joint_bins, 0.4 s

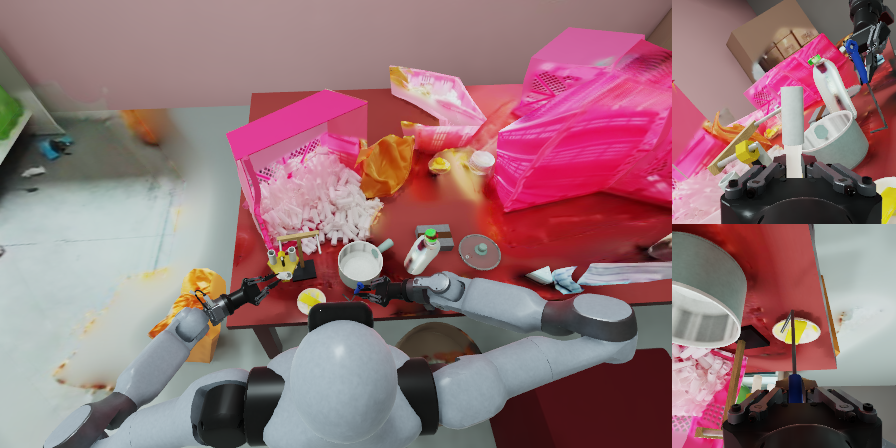R joints 52 17 -116 124 -121 -2 14, 357 -77 171, 26 79 -56, -96 27 -7, 15. L joints 82 -22 -20 -107 -19 -34 18, 416 162 193, 52 -85 -11, -74 -38 -55, 16. Camera -115 19 1256, 56 -4 -83, -6 -100 0

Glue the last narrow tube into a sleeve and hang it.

128 128 128 128 128 128 128 0 112 122 137 138 92 137 157 0
